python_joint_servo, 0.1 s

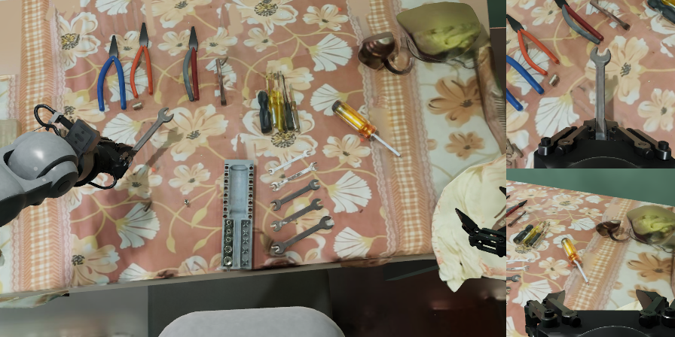R joints 41 -54 -66 125 54 -33 -51, 294 -443 182, 72 31 -61, 39 -92 -1, 89. L joints -78 -45 131 -120 -110 24 -7, 440 180 85, 36 -29 -89, -66 -75 -3, 12. Camera 112 -40 1167, 25 -1 -97, -5 -100 0
right.servo_j([0.713, -0.947, -1.156, 2.174, 0.950, -0.584, -0.882])
right.gripper.move(0.089)
left.servo_j([-1.365, -0.788, 2.282, -2.094, -1.927, 0.410, -0.119])
left.gripper.move(0.012)

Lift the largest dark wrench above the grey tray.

left.servo_j([-1.272, -0.951, 2.139, -2.048, -1.833, 0.413, 0.033])
left.gripper.move(0.000)
